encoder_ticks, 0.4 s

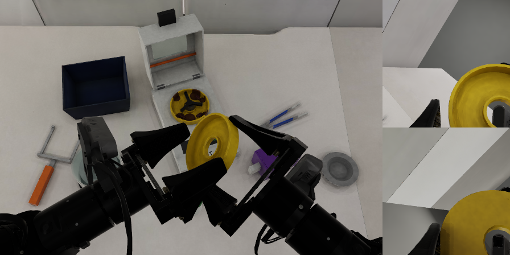R joints 68 71 -15 27 -60 117, 196 -25 305, 68 73 5, -51 53 -67, 85. L joints -56 72 -17 2 -56 -34, 192 5 319, 53 -84 7, -72 -41 56, 99. Camera 3 7 713, 49 1 -87, 1 -100 0
2818,2860,1873,2359,1366,3374,85,1406,2866,1858,2071,1407,1662,99

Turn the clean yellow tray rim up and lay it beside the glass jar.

2818,2860,1873,2359,1366,3374,79,1400,2894,1830,2065,1411,1664,100
